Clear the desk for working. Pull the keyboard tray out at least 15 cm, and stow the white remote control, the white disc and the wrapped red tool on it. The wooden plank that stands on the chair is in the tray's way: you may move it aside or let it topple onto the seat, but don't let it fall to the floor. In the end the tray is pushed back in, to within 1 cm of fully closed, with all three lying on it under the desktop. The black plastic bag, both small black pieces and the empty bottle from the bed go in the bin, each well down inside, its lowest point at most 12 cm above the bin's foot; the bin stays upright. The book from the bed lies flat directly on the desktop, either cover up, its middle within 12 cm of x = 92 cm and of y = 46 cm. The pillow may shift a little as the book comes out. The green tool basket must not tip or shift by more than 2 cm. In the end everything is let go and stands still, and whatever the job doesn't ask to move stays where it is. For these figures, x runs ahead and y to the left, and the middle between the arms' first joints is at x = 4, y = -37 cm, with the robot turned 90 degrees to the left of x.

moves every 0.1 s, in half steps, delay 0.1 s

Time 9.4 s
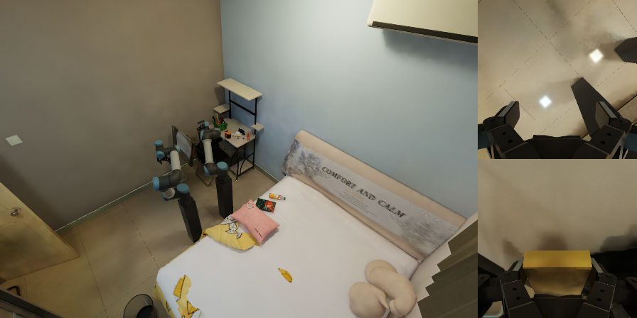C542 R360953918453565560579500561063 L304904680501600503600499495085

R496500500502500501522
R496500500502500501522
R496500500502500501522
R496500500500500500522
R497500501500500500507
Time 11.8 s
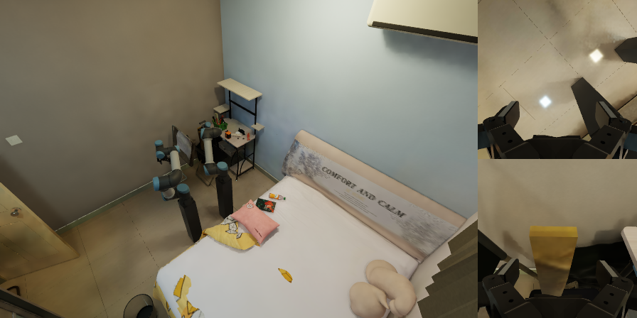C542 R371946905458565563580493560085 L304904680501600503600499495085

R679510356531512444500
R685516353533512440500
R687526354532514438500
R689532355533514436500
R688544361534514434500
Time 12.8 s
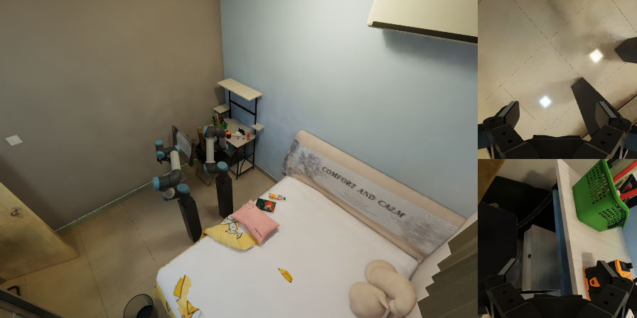C542 R425959865507551586560429537082 L304904680501600503600499495085

R671632409540518422476
R667644416540518422479
R658650424540518424476
R652654430540518424480
R628636440534516434482
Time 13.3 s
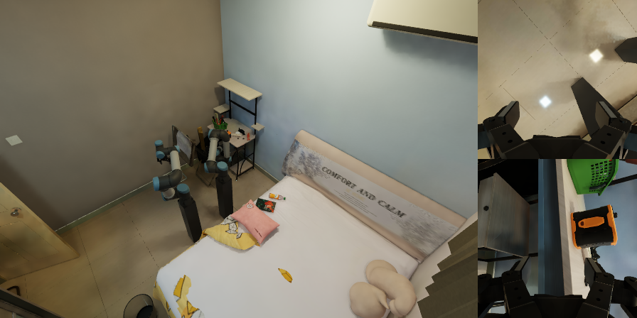C542 R451979853530524592528405515058 L304904680501600503600499495085

R608616448529514443486
R574580461519510460492
R546550475513506475495
R525526484507502488500
R511512492503502495500
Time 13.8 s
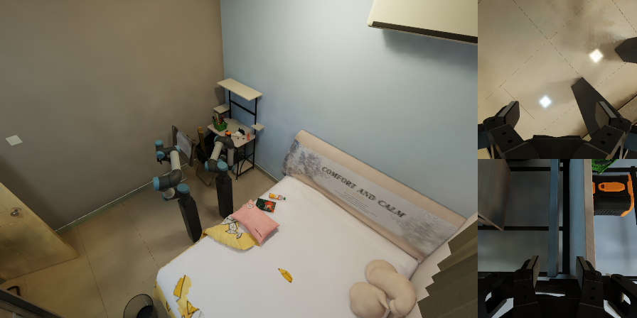C542 R466995846540502592502400501042 L304904680501600503600499495085

R506504497
hold
hold
hold
R513502530
R526504560
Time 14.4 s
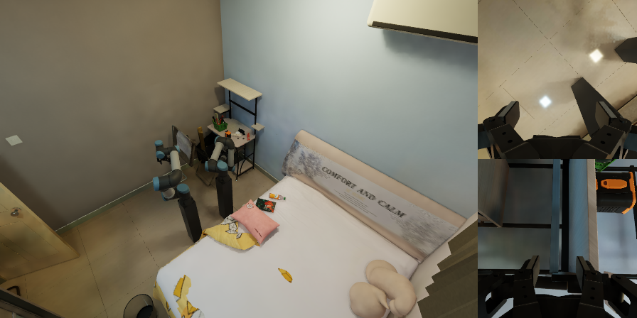C542 R467996846540501592500400500042 L304904680501600503600499495085

R538508589
R547508610
R549504615
R548500613
R544498606
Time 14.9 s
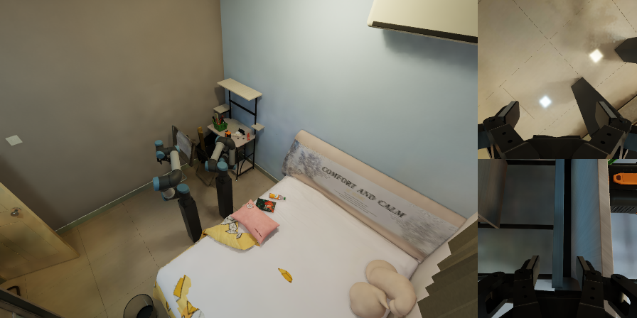C542 R472998858540501591500400501042 L304904680501600503600499495085

R541496600
R530496574
R521496550
R511496529500498500460
R505498516500498500460
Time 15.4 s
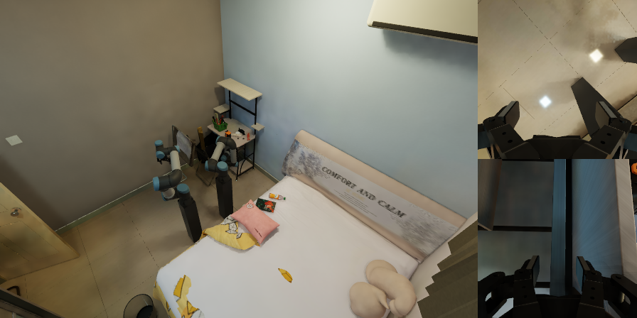C542 R478998871540500591500400500042 L304904680501600503600499495085

R500498509500498500460
R500500504
R499500502500500500467
R498500499500500500481
R497500496500500500484
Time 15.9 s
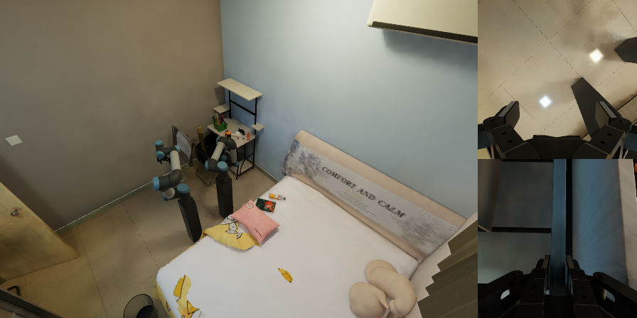C542 R478998872540500592500400500016 L304904680501600503600499495085

R497500496500500500484
R497500496500500500484
R497500496
R497500496
R497500496
R497498496
R497498496
R499498497
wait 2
R480500482
R460500465
R437498445
R418498430
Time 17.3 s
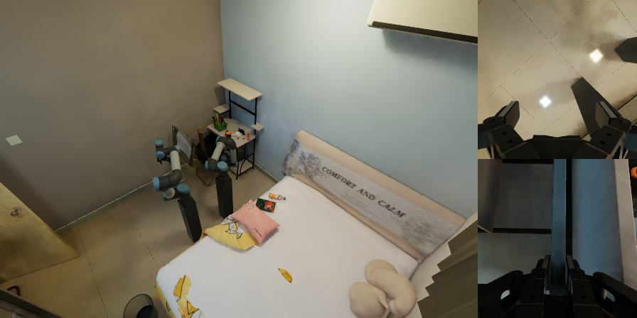C542 R476998870539500592500400500016 L304904680501600503600499495085

R407498420
R401498414
R398498412
R396498411
R396498411
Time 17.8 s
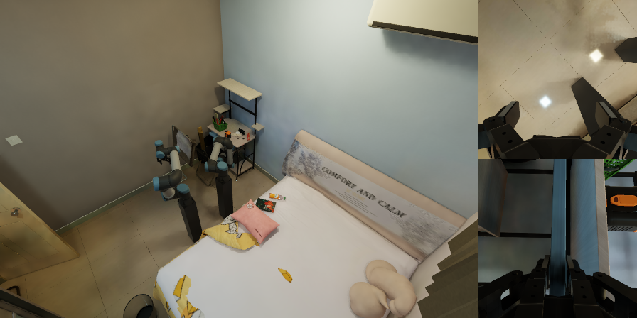C542 R462998859539501592500400500016 L304904680501600503600499495085

R395498408
R405498416
R412498422
R438498443
R459498462
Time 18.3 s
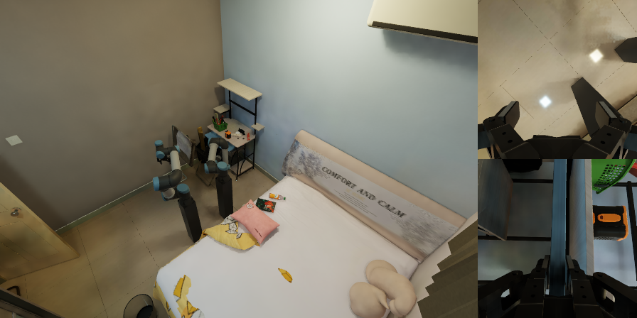C542 R447998847539501592500400501016 L304904680501600503600499495085

R478498477503502499528
R489498487503502499528
R495498493503502499528
R498498495502500501528
R500498496500500500524
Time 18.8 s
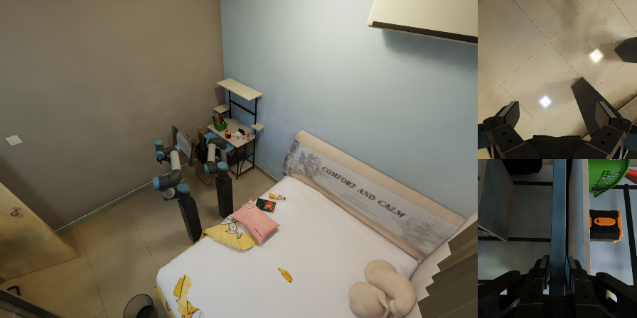C542 R443997843540500592500400500027 L304904680501600503600499495085

R499500497500500500510
hold
hold
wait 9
R488500473500500500513
R475502445500500500513
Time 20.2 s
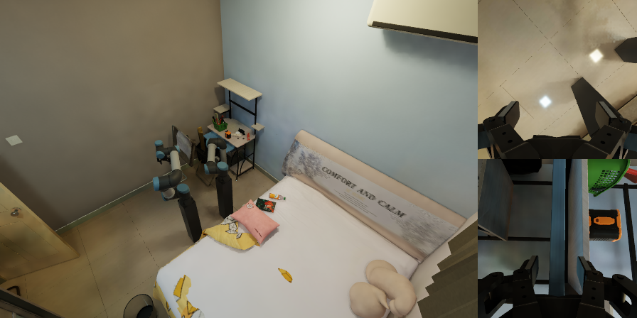C542 R443997843540500592500400500044 L304904680501600503600499495085

R461494408498502504531
R451486382494504506531
R459434396479512522523
R469384419465522540518
R483336447452530554510
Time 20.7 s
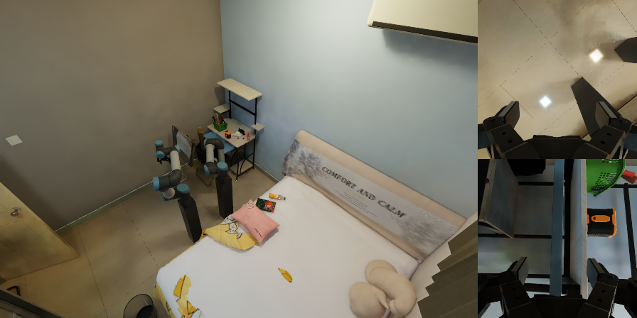C542 R438996831541505591504400504070 L304904680501600503600499495085

R492308468443536562500
R498340474454530550500
R505338482455530548500
R507378483468524537500
R510368494467524539500
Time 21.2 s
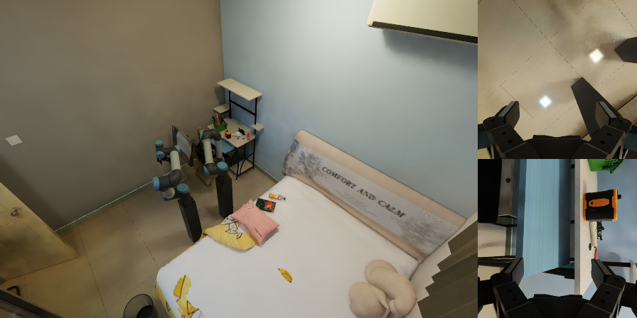C542 R436972827548540578532409526075 L304904680501600503600499495085

R510394494474520531500
R518370512474524536500
R529348527474526538500
R543328551479530539506
R556312569483532539506
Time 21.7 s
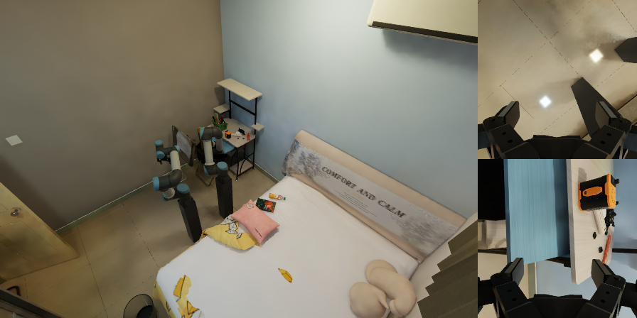C542 R437954829547560565552422535075 L304904680501600503600499495085

R571316591488536539510
R584324610491538538510
R599352632493542542506
R608378648492546544500
R618414663493550546500
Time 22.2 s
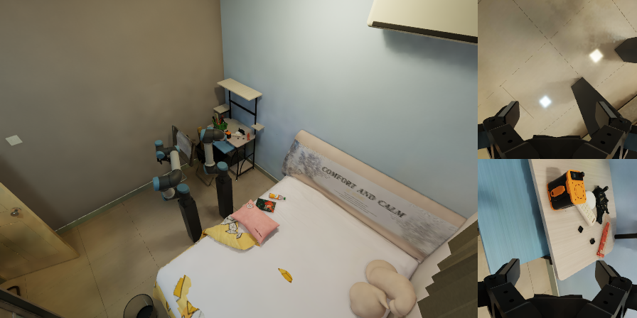C542 R447930844544574552572437529084 L304904680501600503600499495085

R624444673492552548500
R628468679494554549500
R630482683493556551500
R630498683493556551500
R630508683493556551500
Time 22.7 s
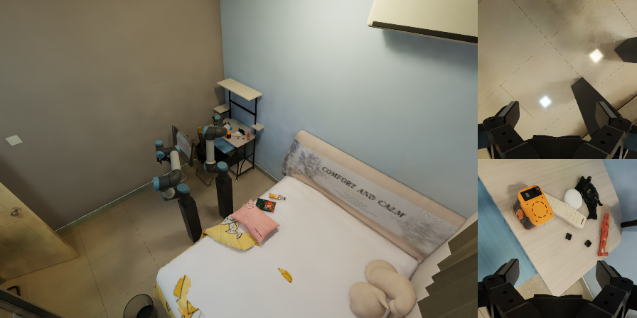C542 R465922870535586537591459510085 L304904680501600503600499495085

R626534678491554550500
R623556675492552548500
R615590661492548544500
R607618650493546542500
R594640631494540536500
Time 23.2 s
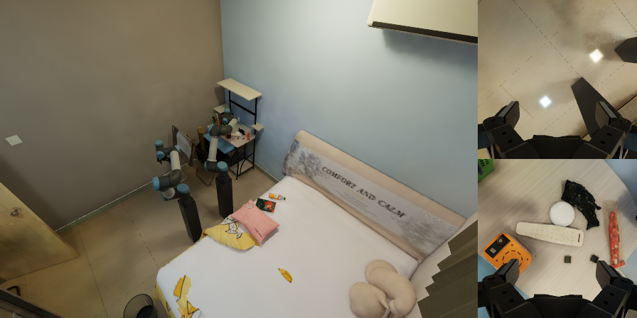C542 R482928897521594526597483485085 L304904680501600503600499495085

R586654618493536533500
R572642594495530527500
R559624576496524520500
R541588550497518514500
R528554531500512509500
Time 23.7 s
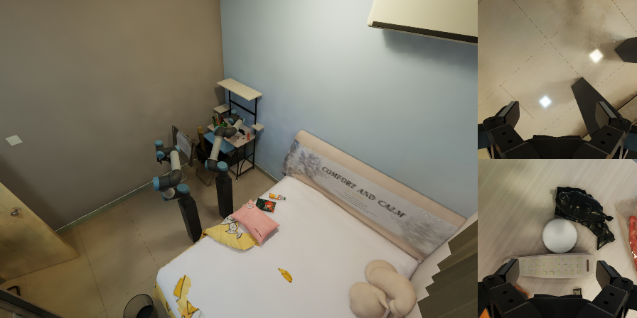C542 R493949914509598520595497469085 L304904680501600503600499495085

R518530517500506504500
R514514508
R510506503
R509502500
R507498499
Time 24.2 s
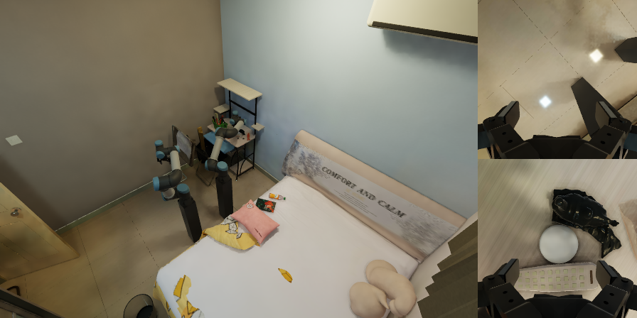C542 R496954916507598519594500466085 L304904680501600503600499495085

R504498500
R503498499
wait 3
R500528504
R501558510
R503586515
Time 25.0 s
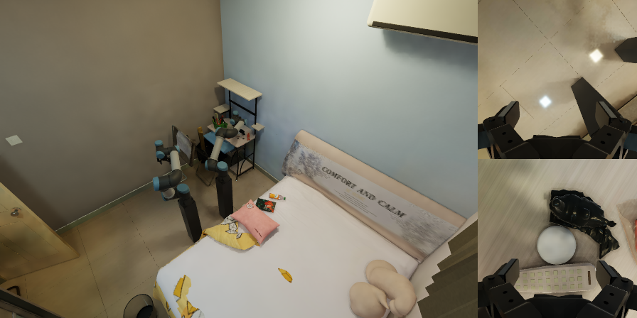C542 R497955917507598519594500465085 L304904680501600503600499495085

R504604518
R504608518
R502604517
R502596517
R502590517
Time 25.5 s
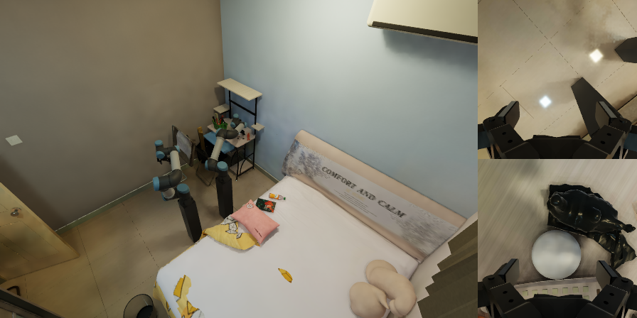C542 R497969919507598519594500465085 L304904680501600503600499495085

R502566513
R501544510
R499526506
R498512504
R498506504500500500460
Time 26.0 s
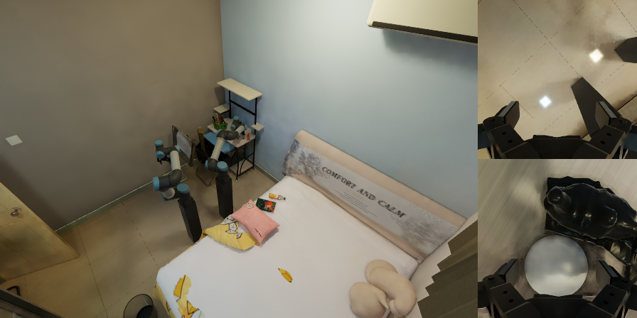C542 R498978920507598519594500465085 L304904680501600503600499495085

R498504504500500500460
R496502503500500500460
hold
R497500501500500500460
R496500498500500500460
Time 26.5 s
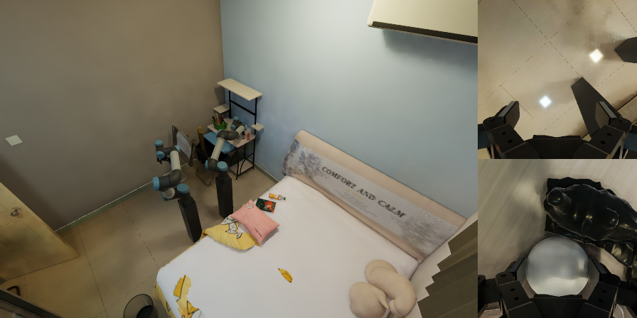C542 R498978921507598519594500465068 L304904680501600503600499495085

R498500499500500500460
R498500499500500500460
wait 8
R499468497
R499436497
R492392489
R490354481
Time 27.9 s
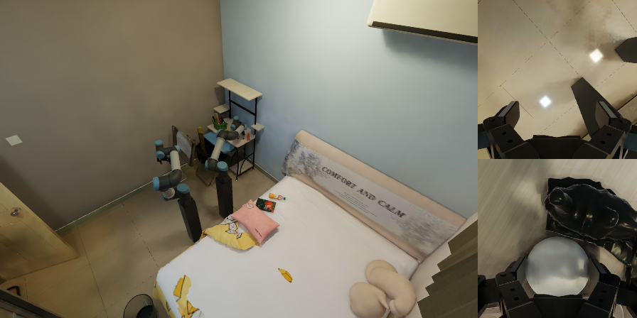C542 R498977921507598519594500465068 L304904680501600503600499495085

R476324457
R462306436
R441316399
R424330372
R406370342
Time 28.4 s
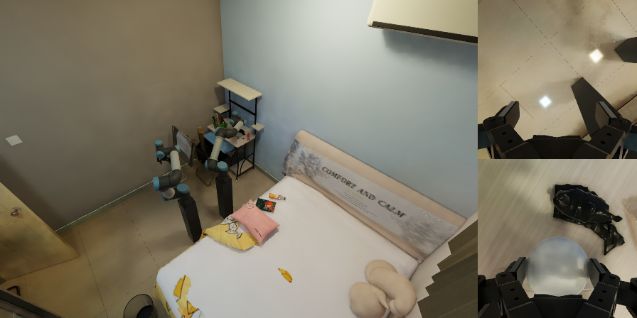C542 R493953913507598519594500465068 L304904680501600503600499495085

R395408322
R389442307
R384464300
R383492297
R383512297
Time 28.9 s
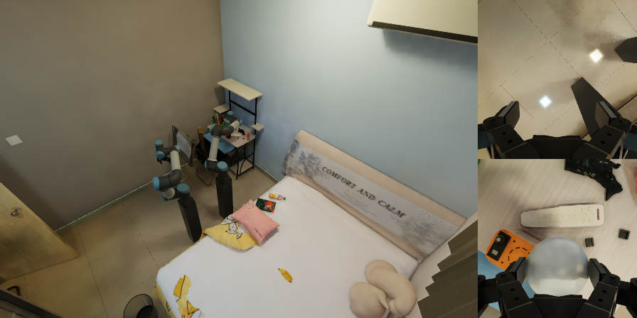C542 R478940888507598519594500465068 L304904680501600503600499495085

R390554310
R398588323
R413630347
R423658369
R443678400
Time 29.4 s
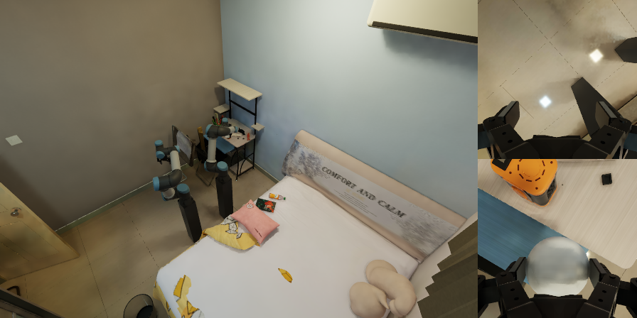C542 R461951860507598519594500465068 L304904680501600503600499495085

R457688424
R474686452
R484682471
R493652485
R498624492
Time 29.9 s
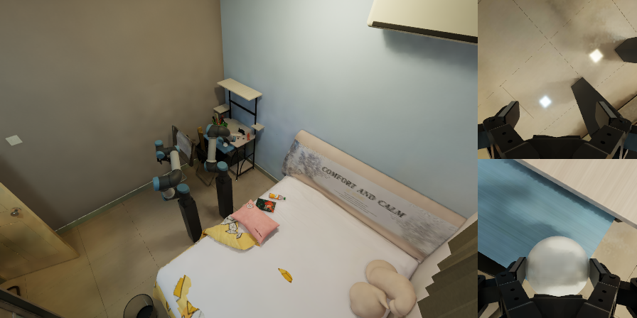C542 R455978850507598519594500465068 L304904680501600503600499495085

R500598496
R501578498
R501554498
R501534498
R500518500500500500517
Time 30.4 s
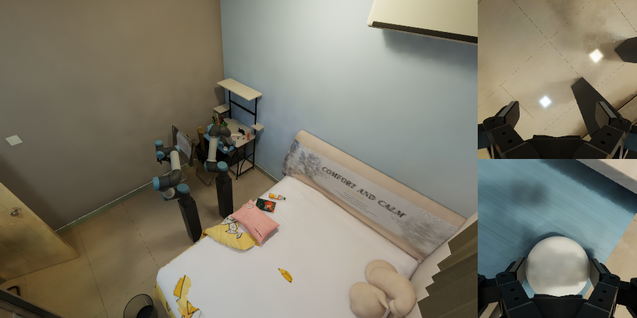C542 R455993849507598519594500465068 L304904680501600503600499495085

R500508500500500500517
R502504501500500500517
R502502501500500500517
R502500501500500500517
hold
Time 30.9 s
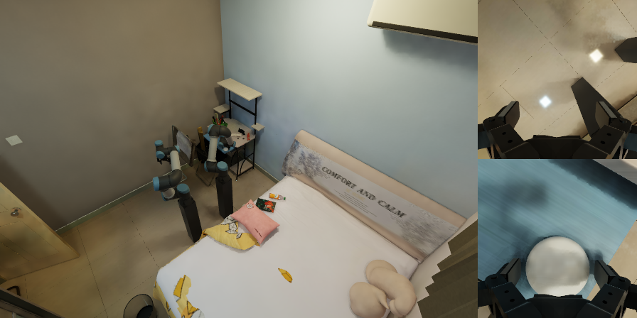C542 R455995849507598519594500465083 L304904680501600503600499495085

hold
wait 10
R500466500
R500436500
R500390500
R500354500
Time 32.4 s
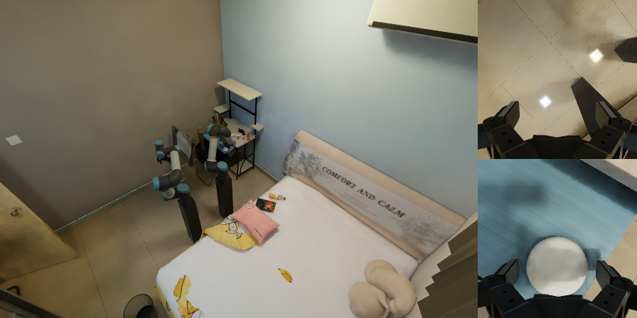C542 R455992849507598519594500465085 L304904680501600503600499495085

R503328506500504500500
R508314511499510502500
R526308535496528507492
R542308557495544513492
R566330588492568519487
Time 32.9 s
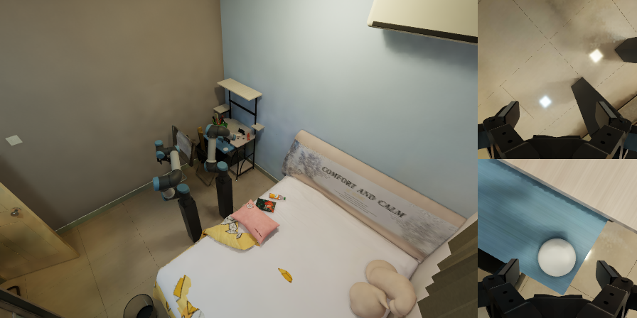C542 R456967851507598518592501461085 L304904680501600503600499495085

R583354611489586524487
R595396630487598527492
R603434641485606531495
R607466645484612533500
R610488649483614532500
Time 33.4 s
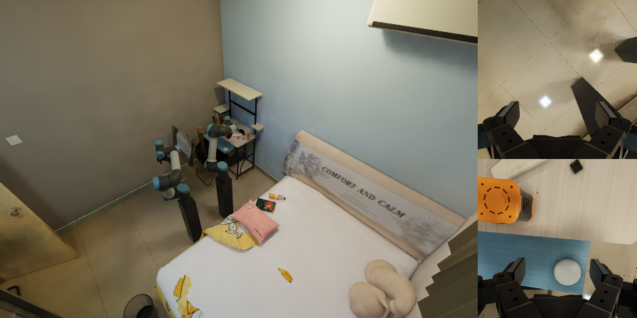C542 R468946868501599511566508426072 L304904680501600503600499495085

R611502652483614532500
R613512653483616532500
R609526651483614532500
R608540648483612532500
R592546628485596528500
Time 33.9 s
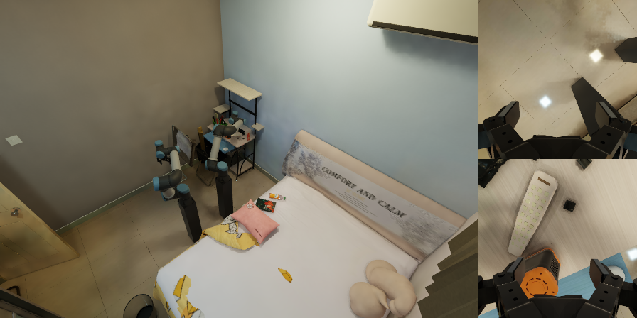C542 R485945891489599506511507401072 L304904680501600503600499495085

R578550607487582525500
R554542573491556516500
R532532545494536511500
R517524523497520505500
R508518511498510504500
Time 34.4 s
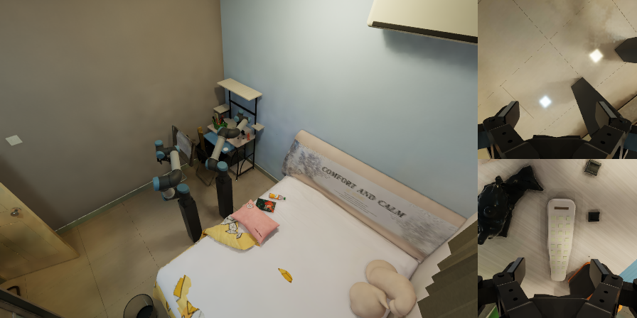C542 R496950906481598506473501404072 L304904680501600503600499495085

R503514504
R501512503
R500510500
R500508500
R498504499
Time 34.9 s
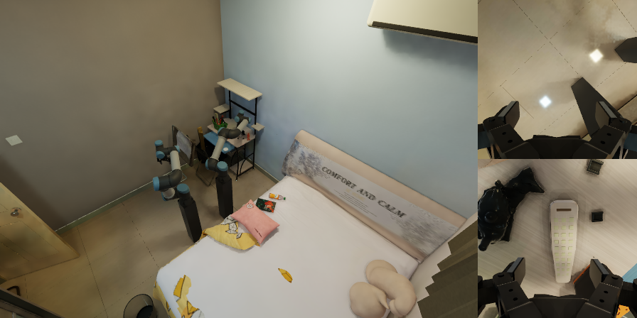C542 R497952907480598507469500405072 L304904680501600503600499495085

hold
hold
hold
R490528497496498486500
R481558494491498475500
R475584491490498465500
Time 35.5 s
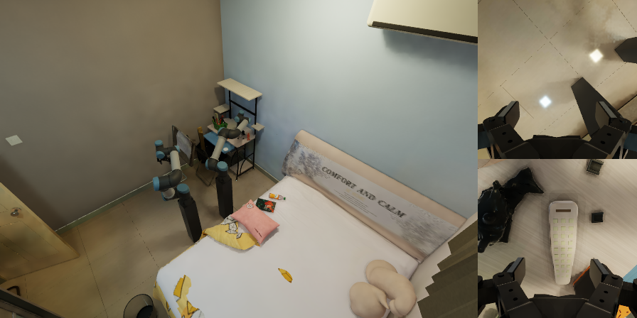C542 R497953907481598506469500405072 L304904680501600503600499495085

R471600491489498462500
R474602493492498468500
R480600496495498477500
R486594497496498486500
R489590499498500492500
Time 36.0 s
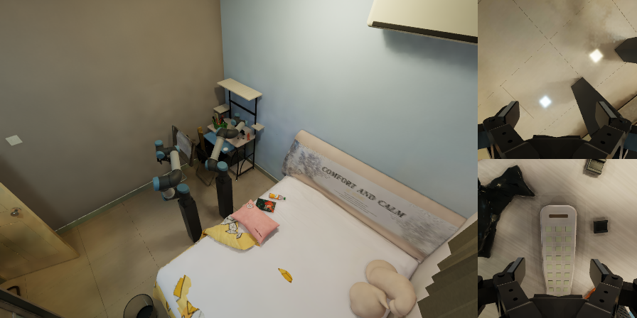C542 R494967905497600501470500405072 L304904680501600503600499495085

R493568501
R495546502
R496528500
R496514500
R496508500500500500460
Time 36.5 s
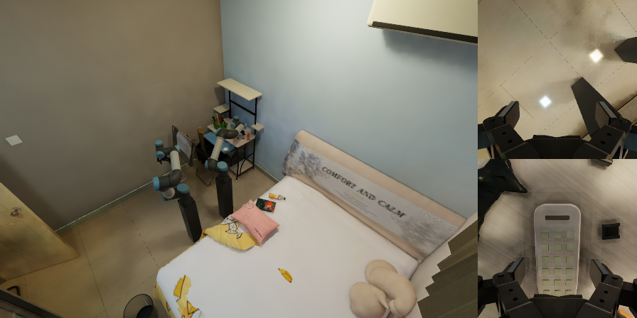C542 R493976905500600500470500405072 L304904680501600503600499495085

R496504500500500500460
R496504500500498500460
R497502501
R497500501500500500460
R499500502500500500460
